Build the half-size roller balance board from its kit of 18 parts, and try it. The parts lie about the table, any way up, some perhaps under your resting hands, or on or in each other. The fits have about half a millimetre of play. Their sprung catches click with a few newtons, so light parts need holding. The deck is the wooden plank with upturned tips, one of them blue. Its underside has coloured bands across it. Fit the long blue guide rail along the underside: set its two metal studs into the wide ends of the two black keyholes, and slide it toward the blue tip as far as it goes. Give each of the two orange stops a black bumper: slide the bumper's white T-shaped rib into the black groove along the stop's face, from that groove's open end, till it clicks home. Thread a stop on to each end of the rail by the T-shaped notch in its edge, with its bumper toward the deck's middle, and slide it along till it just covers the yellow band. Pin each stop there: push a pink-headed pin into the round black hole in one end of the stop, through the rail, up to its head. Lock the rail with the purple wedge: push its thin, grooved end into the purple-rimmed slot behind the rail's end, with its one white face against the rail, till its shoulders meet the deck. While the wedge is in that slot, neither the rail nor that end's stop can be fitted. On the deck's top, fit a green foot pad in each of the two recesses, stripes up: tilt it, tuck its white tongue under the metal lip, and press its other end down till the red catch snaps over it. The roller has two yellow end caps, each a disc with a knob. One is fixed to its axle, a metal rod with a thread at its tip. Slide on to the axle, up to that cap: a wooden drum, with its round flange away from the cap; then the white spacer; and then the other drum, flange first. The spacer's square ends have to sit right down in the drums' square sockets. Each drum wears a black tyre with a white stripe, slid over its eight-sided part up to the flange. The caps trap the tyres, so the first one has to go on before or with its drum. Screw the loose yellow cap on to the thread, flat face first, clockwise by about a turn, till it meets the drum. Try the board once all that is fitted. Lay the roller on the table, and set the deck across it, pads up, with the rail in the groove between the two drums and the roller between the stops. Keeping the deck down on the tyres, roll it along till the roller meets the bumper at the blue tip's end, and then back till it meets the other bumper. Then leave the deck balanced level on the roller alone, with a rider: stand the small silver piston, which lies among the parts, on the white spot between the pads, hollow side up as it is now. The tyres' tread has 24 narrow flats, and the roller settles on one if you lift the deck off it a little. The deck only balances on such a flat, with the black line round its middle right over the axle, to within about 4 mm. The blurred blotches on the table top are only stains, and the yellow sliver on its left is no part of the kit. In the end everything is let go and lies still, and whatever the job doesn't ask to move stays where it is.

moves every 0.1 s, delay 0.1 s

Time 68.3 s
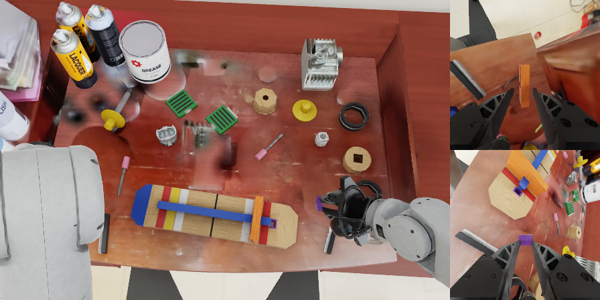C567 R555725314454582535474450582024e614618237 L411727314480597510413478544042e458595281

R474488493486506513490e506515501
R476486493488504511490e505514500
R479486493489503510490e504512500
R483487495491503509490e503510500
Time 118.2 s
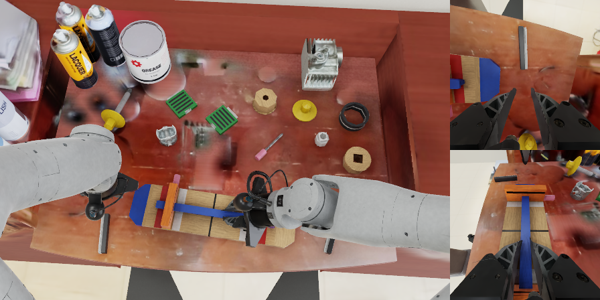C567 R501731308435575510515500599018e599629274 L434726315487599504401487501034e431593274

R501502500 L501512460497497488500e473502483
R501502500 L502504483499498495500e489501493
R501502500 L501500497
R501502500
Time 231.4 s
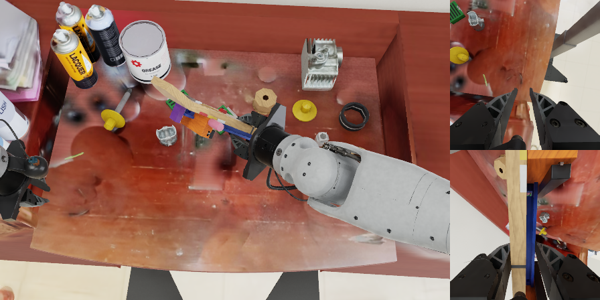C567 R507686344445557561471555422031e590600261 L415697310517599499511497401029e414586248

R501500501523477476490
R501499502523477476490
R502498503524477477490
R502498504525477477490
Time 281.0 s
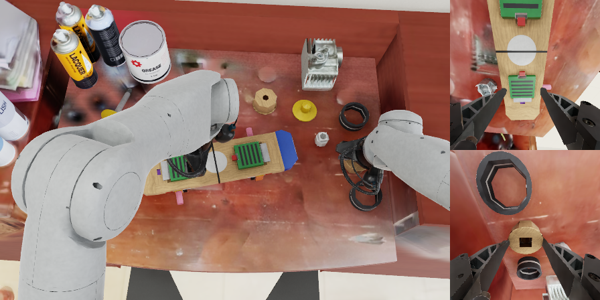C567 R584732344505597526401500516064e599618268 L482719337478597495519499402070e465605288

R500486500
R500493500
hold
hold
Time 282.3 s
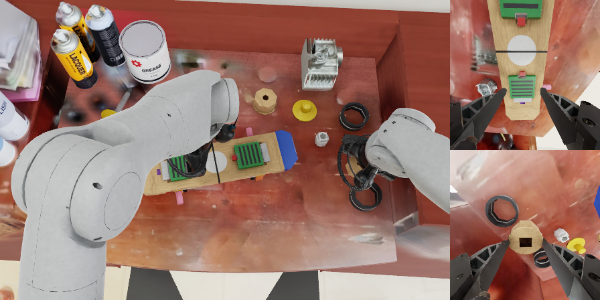C567 R582721336508597521418495557064e605618259 L482719337478597495519499402070e465605288

R499498500
hold
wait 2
R509502488499508501490e508503490
R523507461496523504490e520508471
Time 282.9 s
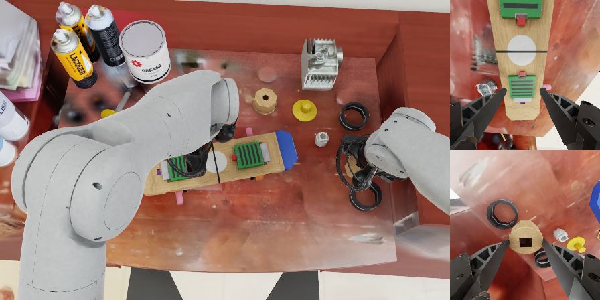C567 R582720335509597521420494559064e607618257 L482719337478597495519499402070e465605288

R521509453494525505490e521510467
R508505475496512503490e511506483
R500499496
hold
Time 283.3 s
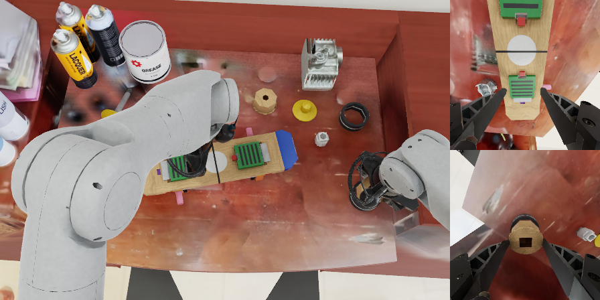C567 R588723322508599513436495577064e612621249 L482719337478597495519499402070e465605288

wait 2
R500501500
R500503501
R500505501
R500506500
R500505500
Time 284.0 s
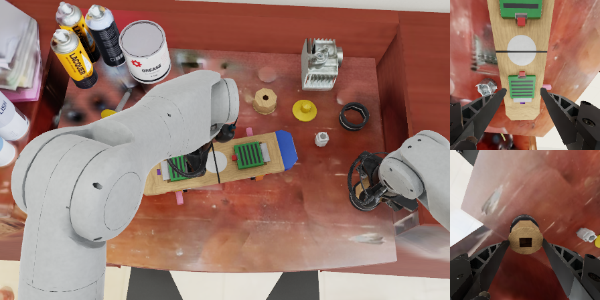C567 R588724322507599513437495577064e612622249 L482719337478597495519499402070e465605288

R502503501
R504502502
R505502502
R502502501502500496490
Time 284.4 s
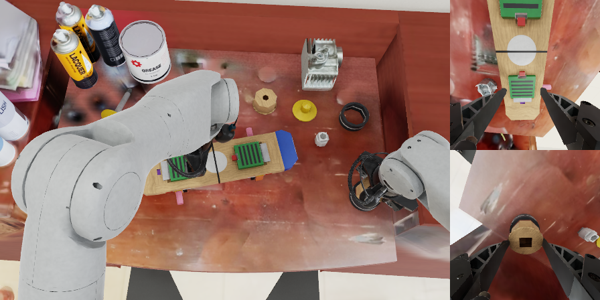C567 R589725322507599513437494577064e612622250 L482719337478597495519499402070e465605288

R500502500503500493490
R496502498501499495490
R497503498501499496490
R498503498501500495490
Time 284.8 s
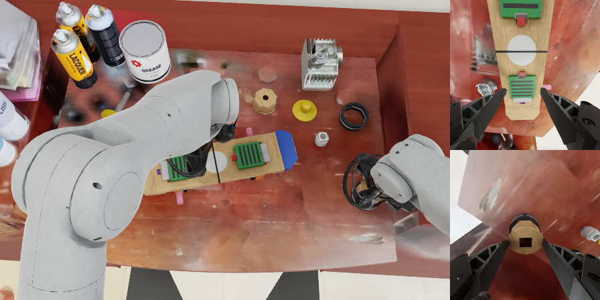C567 R589725323515598516437497578064e611621251 L482719337478597495519499402070e465605288

R498503498501499495490
R498503498501499495490
R498504498
R498505498
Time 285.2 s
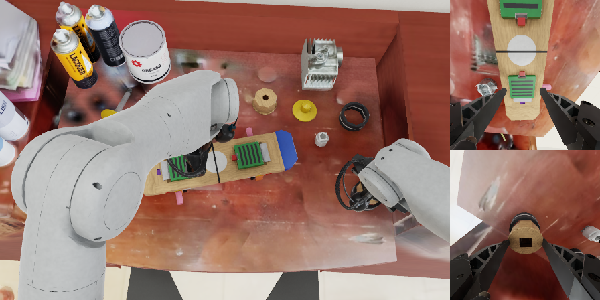C567 R588725323521596518437499578064e609619253 L482719337478597495519499402070e465605288

R498506498
R499507497
R499508497
R498508496
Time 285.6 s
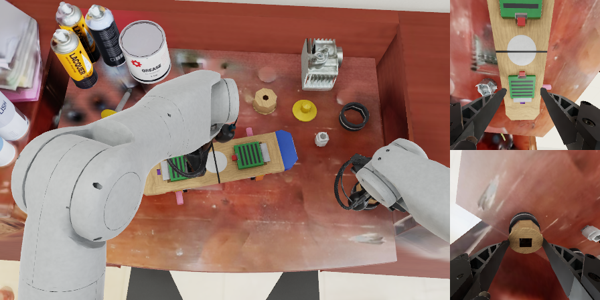C567 R588725323522596519437500578064e609619254 L482719337478597495519499402070e465605288

R498508496
R498508496
R498508496
R498507496
R498507496
R498507496
R498507496
R498507496
R498507496
R498507496
R498507496
R498507496
R498507496
R497502496
R497497496
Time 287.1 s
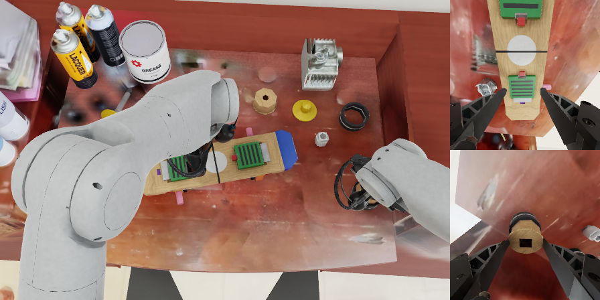C567 R589726323522596518437500578064e609619254 L482719337478597495519499402070e465605288

R497492496
R500488500
R500493500
R500498500
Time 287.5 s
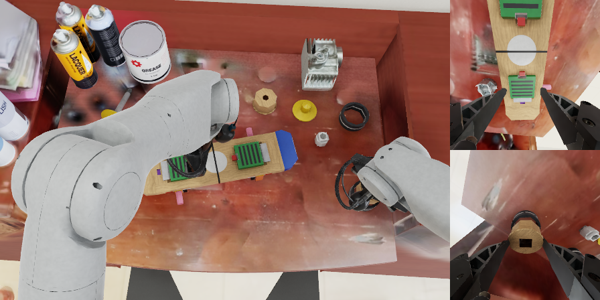C567 R588723322521596518437500577064e609618253 L482719337478597495519499402070e465605288

hold
hold
R499503499499498502490
R498505499498495504490
R500506500499497502490
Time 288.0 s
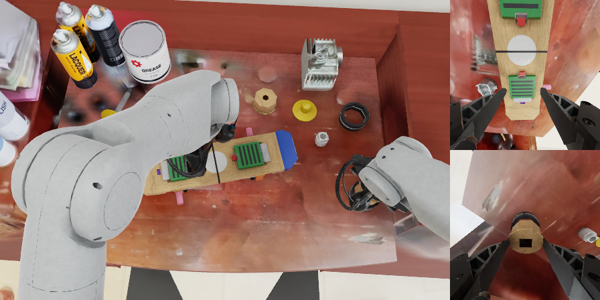C567 R587724322517597517433499575064e610619252 L482719337478597495519499402070e465605288

R502505501
R501505500
R503503501
R504502502
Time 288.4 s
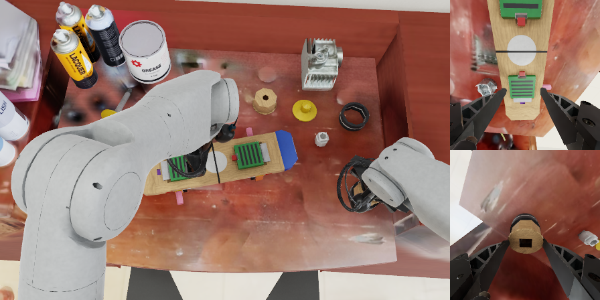C567 R587725322517597517433499575064e610620252 L482719337478597495519499402070e465605288

R504502502
R503501501
R501501500501500497490
R500502500502500494490
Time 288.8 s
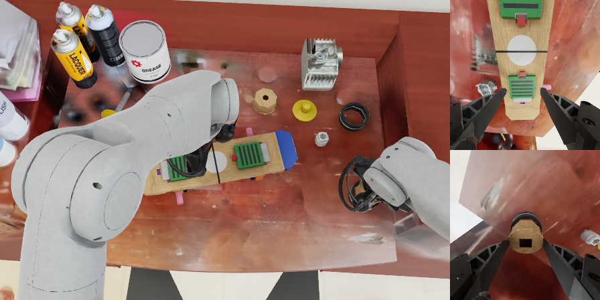C567 R589725323519597518434499575064e610619253 L482719337478597495519499402070e465605288

R498503498502499494490
R497502498501499495490
R498502499501500496490
R498503499502499495490
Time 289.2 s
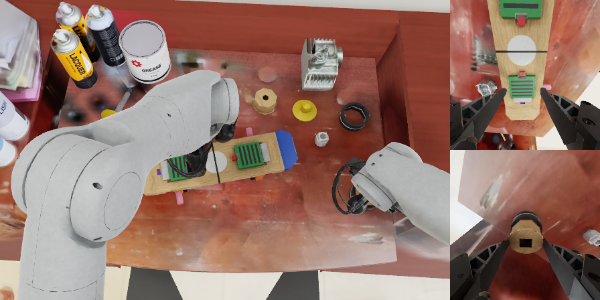C567 R588726322525595520434502575064e608618255 L482719337478597495519499402070e465605288

R498503499502499495490
R497503498
R499503499
R499504500
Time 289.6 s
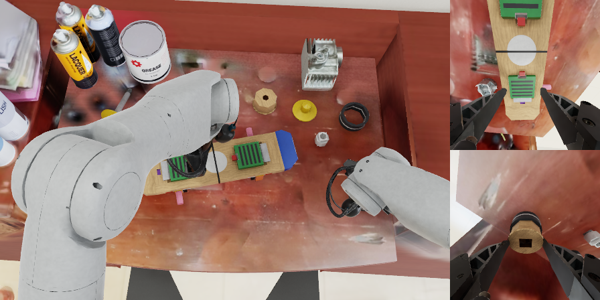C567 R588727322530593521434504575064e607618257 L482719337478597495519499402070e465605288

R499504500
R499503500
R500502501
hold
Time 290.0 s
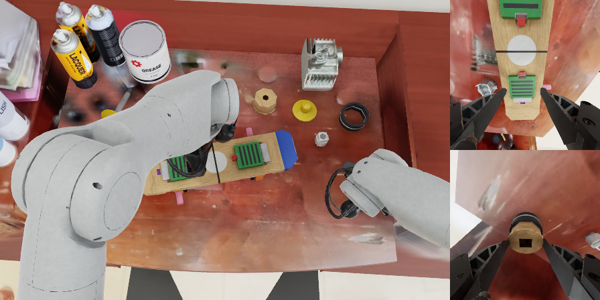C567 R587728322530593521434504575064e606618258 L482719337478597495519499402070e465605288

hold
hold
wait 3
R500504500 L500500500500500500468
R500507500 L500500500500500500468
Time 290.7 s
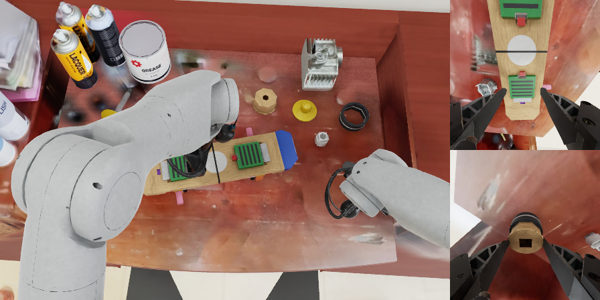C567 R587728322530593522434504575064e606618258 L482719337478597495519499402064e465605288

R500509499 L500500500500500500481
R500508499499501500490
R500507499
R500504499
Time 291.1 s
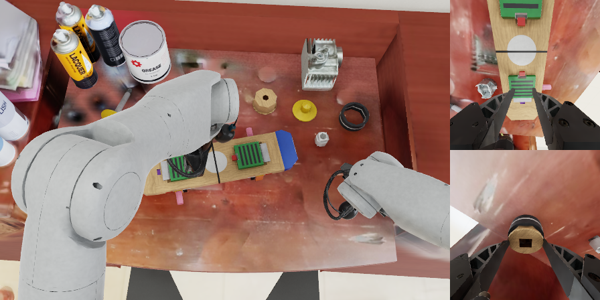C567 R587731322530593521434504575064e606619260 L482719337478597495519499402039e465605288

R500502499500500500516
R499502499500500500516
R499502498500500500513
R500501498
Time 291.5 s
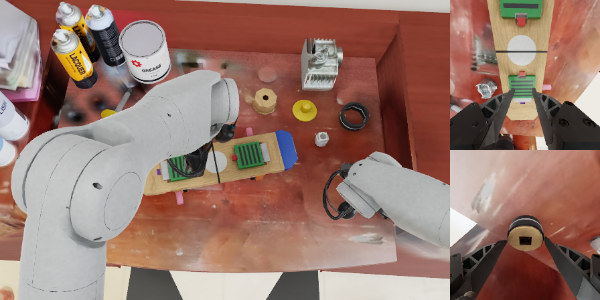C567 R587732322530593521434504575077e606620260 L482719337478597495519499402039e465605288

hold
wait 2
R499498498
R498496498
R498496498
